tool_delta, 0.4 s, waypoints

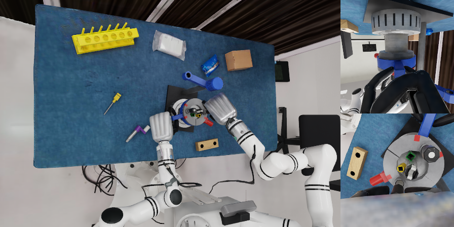R 525 781 67, 10 99 -14, -53 17 83, 23, tips -10 98 117, -28 117 145, -26 72 85, -38 80 64, -56 81 57. L 415 849 43, 92 22 33, -34 -1 94, 17, tips 20 98 105, 48 122 136, 41 79 83, 54 82 67, 68 86 54. Camera 967, 42 91 6, 91 -42 0

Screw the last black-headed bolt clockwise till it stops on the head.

R497499500500490441507t500500500i500500500r500500500 L500500500500501500483t500500501i500498500
